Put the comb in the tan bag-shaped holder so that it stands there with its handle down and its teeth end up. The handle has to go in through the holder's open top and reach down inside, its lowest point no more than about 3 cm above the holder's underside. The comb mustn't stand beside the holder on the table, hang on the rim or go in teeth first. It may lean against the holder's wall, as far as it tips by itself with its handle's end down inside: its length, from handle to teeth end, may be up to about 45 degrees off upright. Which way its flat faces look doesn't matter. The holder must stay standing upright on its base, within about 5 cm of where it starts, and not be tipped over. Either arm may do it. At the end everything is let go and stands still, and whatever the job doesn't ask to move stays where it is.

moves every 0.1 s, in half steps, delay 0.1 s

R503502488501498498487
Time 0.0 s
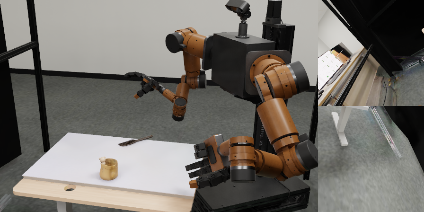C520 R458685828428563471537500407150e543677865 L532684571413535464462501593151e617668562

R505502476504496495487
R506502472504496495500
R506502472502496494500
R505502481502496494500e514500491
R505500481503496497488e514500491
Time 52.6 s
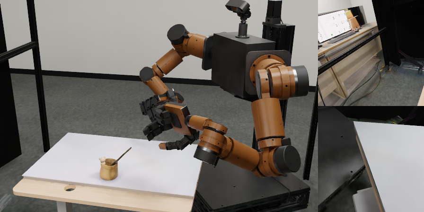C520 R508683715547563438587481546066e479658833 L499663603429555456432462563062e604672574

hold
hold
hold
hold
hold
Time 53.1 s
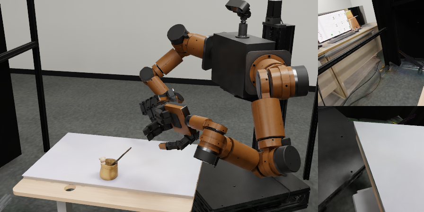C520 R508683715547563438587481546066e479658833 L499663603429555456432462563062e604672574

hold
hold
hold
hold
hold
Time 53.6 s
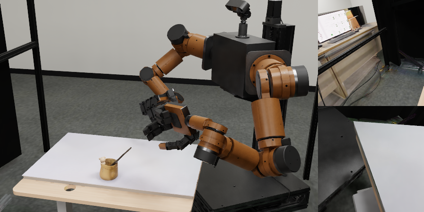C520 R508683715547563438587481546066e479658833 L499663603429555456432462563062e604672574

done
